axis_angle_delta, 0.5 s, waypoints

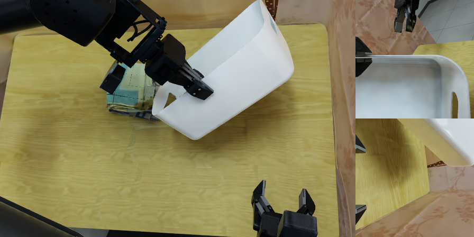R 249 -229 198, 81 13 -58, 15 -99 -1, 72. L 371 -21 290, -16 -79 -60, 75 30 -59, 3. Camera 202 -126 871, 16 22 -96, 37 -92 -15

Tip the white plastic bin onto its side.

right position: 0.1 0.0 0.0; gripper: 7.2
left position: 1.3 4.8 -3.0; rotation: -0.37 0.64 0.68 39.0; gripper: 0.0
